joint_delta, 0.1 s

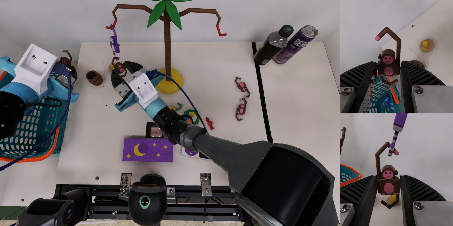R joints 48 116 -58 10 -53 -5, 395 124 171, 75 67 -2, 67 -75 0, 30. L joints -3 72 -46 5 14 33, 388 285 201, 82 1 -57, -36 -78 -51, 30. Camera 140 -27 583, 28 1 -96, 1 -100 -1

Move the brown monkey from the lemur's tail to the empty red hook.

R506482527512479496495 L500500500500500500496
